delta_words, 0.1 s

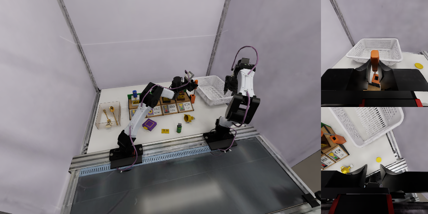R 462 528 714, 16 82 54, 96 0 -28, 44. L 282 568 884, 90 -15 42, 43 8 -90, 20. Camera 756, 0 68 74, 100 0 0

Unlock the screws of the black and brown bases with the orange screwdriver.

R right 0 tipaway 0 open 1 L left 2 down 4 near 2 tipnear 7 tipleft 5 close 20
